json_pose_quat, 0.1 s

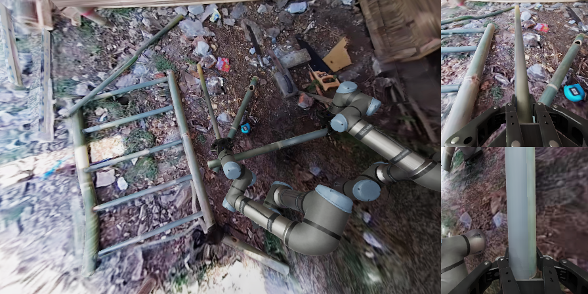R 377 -202 185, -50 6 -86, 86 -1 -50, 48. L 500 435 190, 68 3 -73, 0 -100 -4, 29. Camera 255 494 1256, 19 -5 -98, -26 -96 0
{"right": {"position": [0.377, -0.202, 0.185], "rotation": [0.203, -0.691, -0.674, 0.165], "gripper": 0.048}, "left": {"position": [0.500, 0.435, 0.190], "rotation": [0.020, -0.930, 0.010, -0.366], "gripper": 0.029}}

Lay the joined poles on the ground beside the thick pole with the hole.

{"right": {"position": [0.376, -0.226, 0.187], "rotation": [0.202, -0.691, -0.674, 0.166], "gripper": 0.007}, "left": {"position": [0.500, 0.413, 0.189], "rotation": [0.020, -0.931, 0.010, -0.365], "gripper": 0.000}}
